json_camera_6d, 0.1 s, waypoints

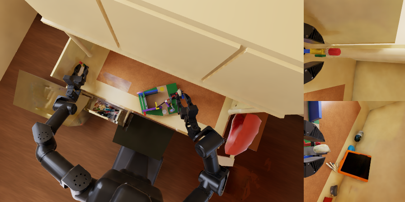R 179 -28 899, -16 -79 60, 98 -18 3, 31. L -503 -252 1092, 14 -91 38, 99 14 -1, 37. Camera 1126, 0 -12 -99
{"right": {"position": [0.179, -0.028, 0.899], "rotation": [-0.085, -0.592, -0.802, 0.983, -0.181, 0.029], "gripper": 0.031}, "left": {"position": [-0.503, -0.252, 1.092], "rotation": [0.046, -0.379, -0.924, 0.989, 0.144, -0.010], "gripper": 0.037}}

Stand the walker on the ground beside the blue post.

{"right": {"position": [0.179, -0.028, 0.898], "rotation": [-0.085, -0.594, -0.800, 0.983, -0.180, 0.030], "gripper": 0.032}, "left": {"position": [-0.503, -0.255, 1.093], "rotation": [0.051, -0.376, -0.925, 0.987, 0.159, -0.010], "gripper": 0.036}}
